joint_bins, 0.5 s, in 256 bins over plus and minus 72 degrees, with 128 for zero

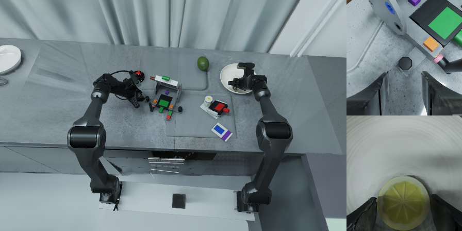R joints 2 119 -97 1 38 -3, 540 -283 27, 56 2 -83, 5 -100 1, 56. L joints 4 101 -78 -39 59 81, 406 206 66, 30 -49 -82, -87 -50 -2, 31. Camera -115 28 873, 47 2 -88, 6 -100 1

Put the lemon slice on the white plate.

128 128 127 127 129 129 174 128 128 128 128 128 128 82
